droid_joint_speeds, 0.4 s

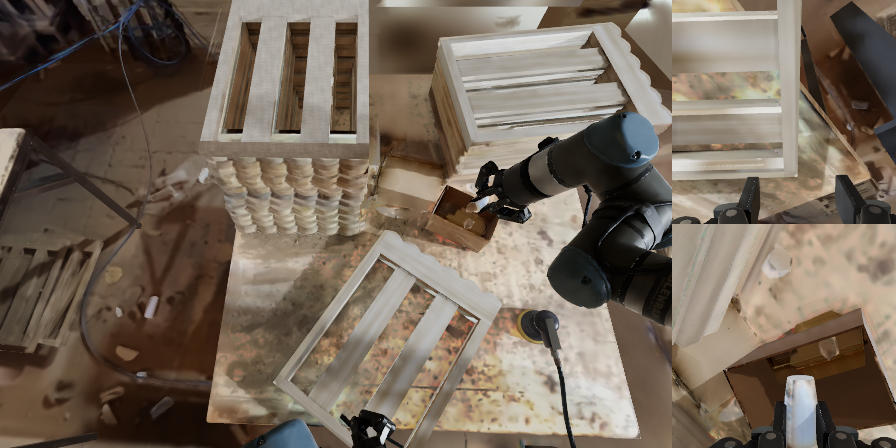R joints -47 -111 -101 -39 95 95, 561 -74 137, 18 27 -95, -75 -59 -30, 21. L joints -150 -72 -133 -79 119 62, 126 217 159, 28 41 -87, -82 57 0, 53. Camera 193 206 832, 41 3 -91, 3 -100 -2

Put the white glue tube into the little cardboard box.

[0.01, -0.16, -0.01, 0.16, 0.00, 0.01, 1.00, 0.00, 0.00, 0.00, 0.00, 0.00, 0.00, 0.40]
